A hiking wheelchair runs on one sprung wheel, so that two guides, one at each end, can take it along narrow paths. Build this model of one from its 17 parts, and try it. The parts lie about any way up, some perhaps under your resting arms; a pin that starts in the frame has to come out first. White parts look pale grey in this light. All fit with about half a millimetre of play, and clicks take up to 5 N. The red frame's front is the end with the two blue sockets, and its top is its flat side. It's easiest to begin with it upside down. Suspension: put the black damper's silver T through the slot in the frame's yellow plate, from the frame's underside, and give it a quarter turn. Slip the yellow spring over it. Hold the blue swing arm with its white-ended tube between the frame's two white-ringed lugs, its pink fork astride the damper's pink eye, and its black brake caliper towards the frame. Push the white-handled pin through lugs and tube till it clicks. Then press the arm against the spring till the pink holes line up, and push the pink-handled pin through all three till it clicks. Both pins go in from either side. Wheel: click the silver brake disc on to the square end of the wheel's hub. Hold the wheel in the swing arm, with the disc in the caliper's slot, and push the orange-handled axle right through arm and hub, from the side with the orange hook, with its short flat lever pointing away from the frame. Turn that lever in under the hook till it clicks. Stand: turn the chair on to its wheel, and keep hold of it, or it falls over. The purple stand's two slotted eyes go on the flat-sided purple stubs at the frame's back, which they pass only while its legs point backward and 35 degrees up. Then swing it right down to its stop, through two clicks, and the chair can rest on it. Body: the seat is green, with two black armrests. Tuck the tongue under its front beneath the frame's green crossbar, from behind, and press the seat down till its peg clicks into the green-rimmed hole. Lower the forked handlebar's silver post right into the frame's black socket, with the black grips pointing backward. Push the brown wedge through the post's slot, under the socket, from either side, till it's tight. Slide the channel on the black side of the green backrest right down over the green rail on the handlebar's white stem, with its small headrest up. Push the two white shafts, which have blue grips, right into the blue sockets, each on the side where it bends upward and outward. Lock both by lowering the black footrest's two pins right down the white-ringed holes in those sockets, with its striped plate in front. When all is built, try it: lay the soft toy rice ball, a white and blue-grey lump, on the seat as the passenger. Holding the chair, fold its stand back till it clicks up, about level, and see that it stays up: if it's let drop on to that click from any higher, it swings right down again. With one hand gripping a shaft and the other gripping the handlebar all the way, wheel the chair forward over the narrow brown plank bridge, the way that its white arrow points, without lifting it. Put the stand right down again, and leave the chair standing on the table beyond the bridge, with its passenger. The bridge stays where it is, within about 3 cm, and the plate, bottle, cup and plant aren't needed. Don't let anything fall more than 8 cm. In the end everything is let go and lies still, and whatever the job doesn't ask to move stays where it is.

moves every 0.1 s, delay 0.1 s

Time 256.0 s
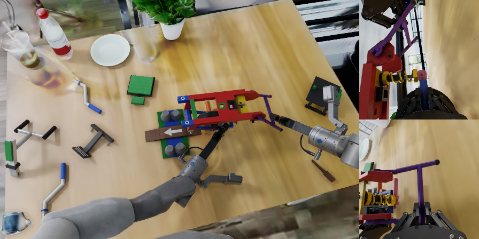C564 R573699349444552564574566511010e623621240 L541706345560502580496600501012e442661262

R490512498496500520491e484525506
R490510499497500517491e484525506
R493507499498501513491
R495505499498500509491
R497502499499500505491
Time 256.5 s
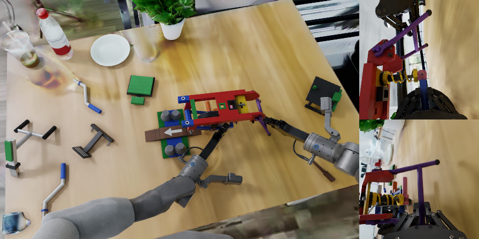C564 R569704348430535562550586508010e616631243 L541706345560502580496600501012e442661262

hold
hold
hold
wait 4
R499500500500500500518
R499500500500500500518
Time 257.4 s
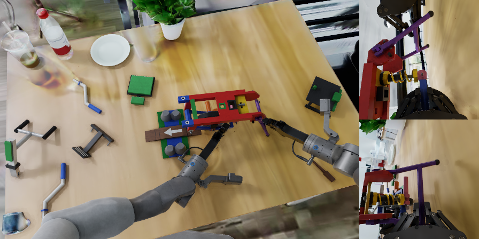C564 R568704348429533562548588507011e615632244 L541706345560502580496600501012e442661262

R500500500500500500515
hold
hold
hold
hold
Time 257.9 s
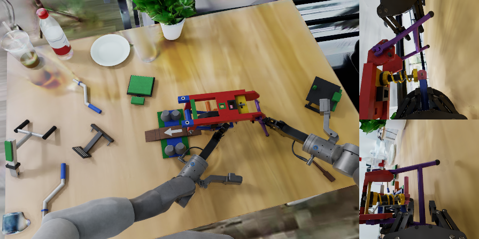C564 R568704348429533562547588507027e615632244 L541706345560502580496600501012e442661262

R504498498
R507497495
R515494489
R520492484
R521492485
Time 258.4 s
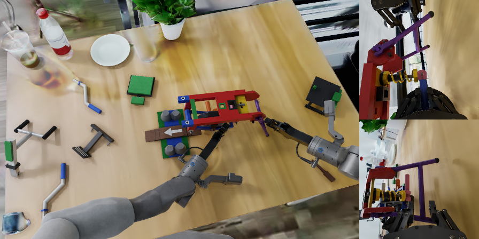C564 R571702345429533562547588508027e618631241 L541706345560502580496600501012e442661262

R517492486
R509495492
R504499497
hold
hold
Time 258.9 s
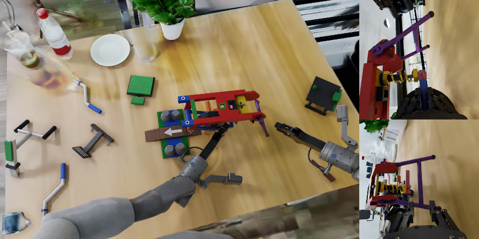C564 R577700341429533562548588507027e622626236 L541706345560502580496600501012e442661262

hold
R502496496501500492500
R503493493502500485500
R498491489504499478500
R491494486506499472500
R483496484506499471500
R479499483505499471500
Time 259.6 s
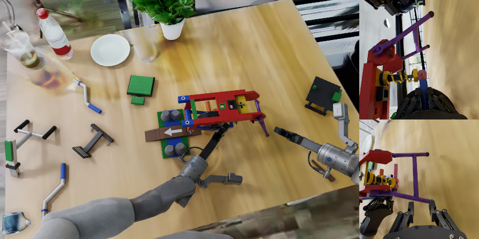C564 R576699336447555565578562510027e627618230 L541706345560502580496600501012e442661262

R477498486505499471500
R477496489505499472500
R478493493505498472500e494513509
R479492496505498472500e489520515
R483491501506499472500
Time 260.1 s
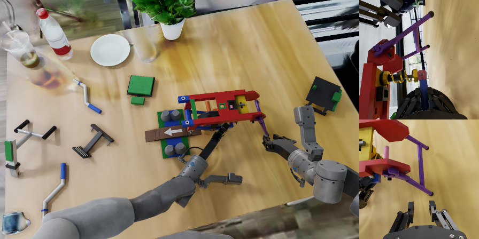C564 R569699331485571569599508513027e627618231 L541706345560502580496600501012e442661262

R486491504505499471500
R490494506504499475500
R492497507504498479500
R498502505503499484500
R498503503502500488500e487515507
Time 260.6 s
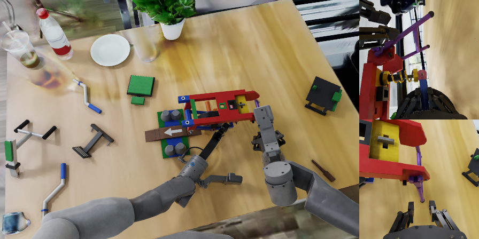C564 R565696334517565574591462513027e619628242 L541706345560502580496600501012e442661262

R500502501501500494500e492511502
R498503500
hold
R502500501
hold
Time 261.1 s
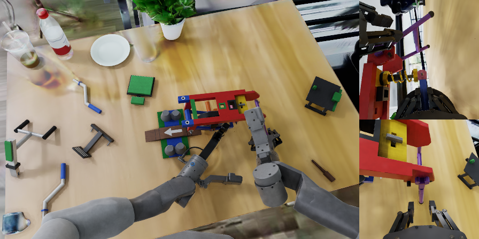C564 R565697334522563574588455513027e616631244 L541706345560502580496600501012e442661262

hold
R503506508
R505511514
R504510513
R503508510
R502507509
R502506508
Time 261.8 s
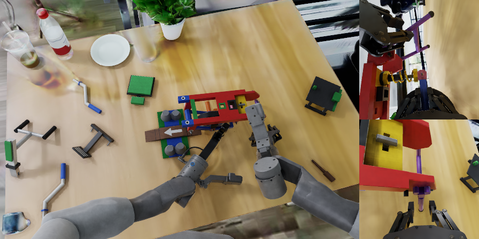C564 R567701340522563574588455513027e614632246 L541706345560502580496600501012e442661262

R501505507
R501505506e496506499
R501504505e496506499
R501505503
R501504504
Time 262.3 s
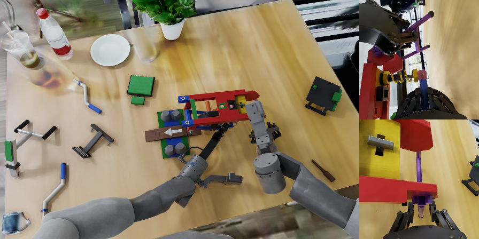C564 R568704343522563574588455513027e613634246 L541706345560502580496600501012e442661262

R500503504
R500501502500500500473
R499500501500500500473
R500500501500500500485
R500500501500500500491
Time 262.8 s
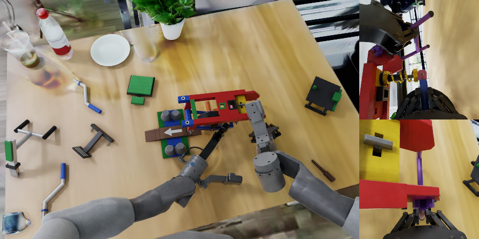C564 R568705343522563574588455513010e612634246 L541706345560502580496600501012e442661262

R500499501500500500491
R500499501500500500491
hold
hold
hold
hold
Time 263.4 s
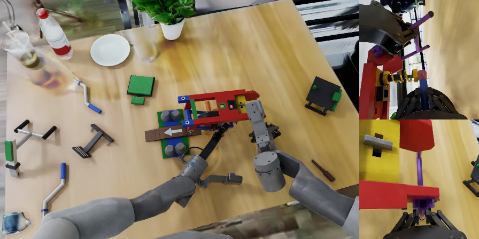C564 R568705344522563574588455513010e612634247 L541706345560502580496600501012e442661262

hold
hold
R497502499499500504491
R494503499498500509491
R491504498498500515491
R488504497497500518491
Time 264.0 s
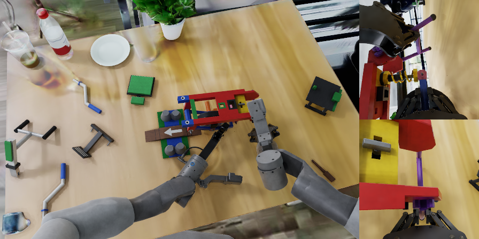C564 R566705344515566573592464514010e613634246 L541706345560502580496600501012e442661262

R488503496496500519491
R487502497497500520491
R488501497497501519491
R488501496496501519491
R489500497497500517491e504503488
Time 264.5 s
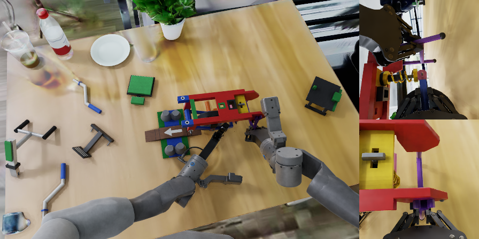C564 R559707343490571570599500514010e617632241 L541706345560502580496600501012e442661262

R491499498498500515491e503504488
R494500497498500512491
R496500498498500508491
R497500499499500504491
R498499500
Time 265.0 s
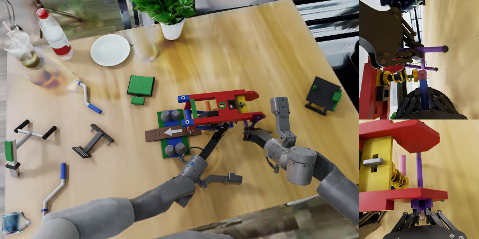C564 R555707342475570567597521514010e618632237 L541706345560502580496600501012e442661262

R498499500
R498499499
R498499499
R497499499
R497498500
R498498500
R498499499
R497499499
R497499500
R498499500
R498499499
R497499499500500501518
R497499499500500501518
R498499499500500500515
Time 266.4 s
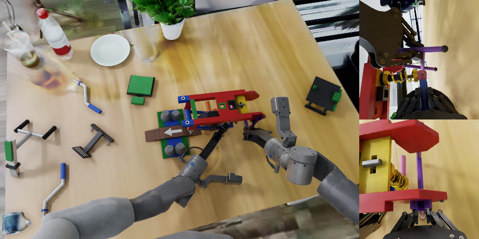C564 R555706342475570567597522514018e618632237 L541706345560502580496600501012e442661262

R498499499
R498500499
R498500499
hold
R500496496
R501493493
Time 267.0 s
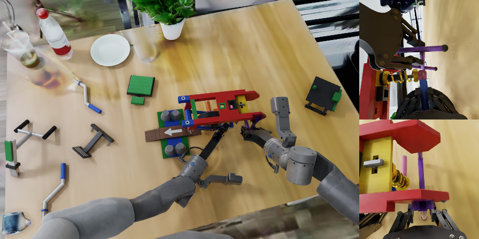C564 R555706342475569567597522514027e619632237 L541706345560502580496600501012e442661262

R506488487
R508484482
R509484482
R507485484
R504492491
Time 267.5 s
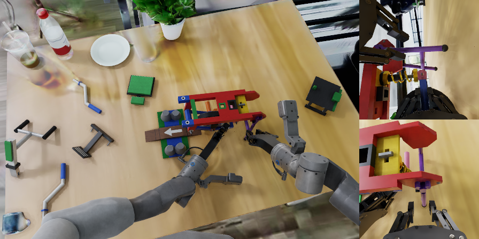C564 R557699335475570567597522514027e623627232 L541706345560502580496600501012e442661262

R502497497
hold
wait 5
L500501500500500502490
L500502500499500504490
L500502500499500505490
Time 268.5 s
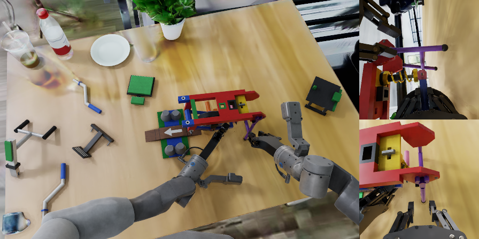C564 R558698333475570567597522514027e624626230 L541707345560503580494600500012e442661262

L500502500500500504490
L500501500500500502518
L500501500500500501518
L500501500500500501514
L498505499
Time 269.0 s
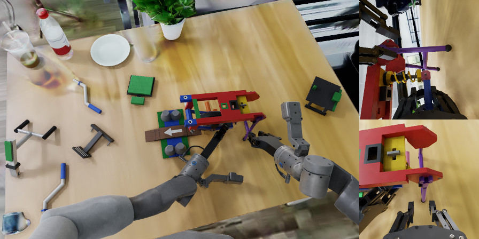C564 R558698333475570567597522514027e624626230 L542706345560505580491600501027e441660263

L498505498
L498505498
L498506499
L498506499
L498506499
L498506498
L498506498
L499505499
L498505499
L499505499
L499504498
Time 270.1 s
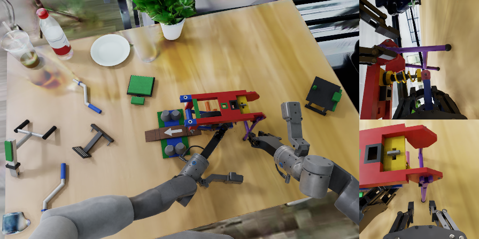C564 R558698333475570567597522514027e624626230 L542706345559505580490600501028e440660263

L499504498
L499504498
L498505499
L498505499
L498505499
L499504499
L499504498
L499503499
L499503499
L496503495
L493503491
L488503483
L485502478
L485502477
L487502479
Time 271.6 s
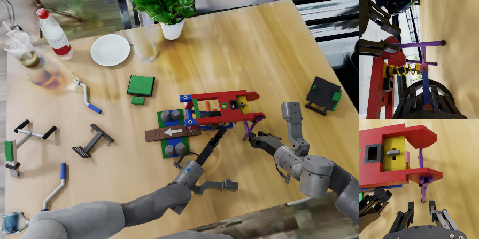C564 R558698333475570567597522514027e624626230 L537706339559505580490599501028e435661261

L492502488
L497503495
L499502499
L499503499
L499503499
L499503499
L499502499
L499502499
L499502499
L499502499
L499502499
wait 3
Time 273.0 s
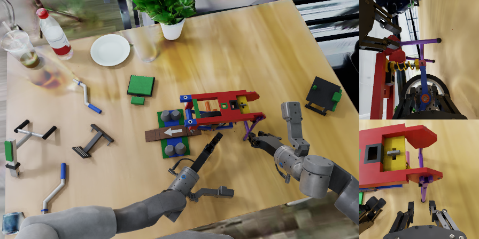C564 R558698333475570567597522514027e624626230 L534706335559506580490599500028e431660259

hold
R509494496501501500500
R518488492501502500500
R535488500503508497500
R548489509505513494500
R552493515504514494500
R550495520504512495500
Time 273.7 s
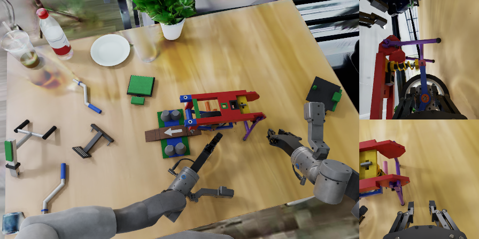C564 R574692334488567573599516501027e627620225 L534706335559506580490599500028e431660259

R550497527504513495500
R550496531504513495500e495512504
R542497537505514495500e488522512
R539501540506517494500
R528508545507519493500
